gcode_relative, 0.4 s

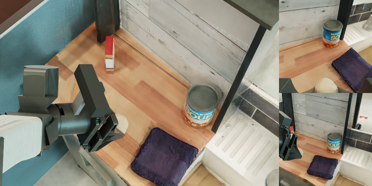R 297 85 45, 76 -41 -51, -45 -89 5, 41. Camera 104 -155 803, 33 30 -89, 67 -75 0

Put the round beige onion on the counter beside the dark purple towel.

G91 G1 X-8.8 Y2.4 Z-10.2 A0.1 B0.3 C1.5 S0.0
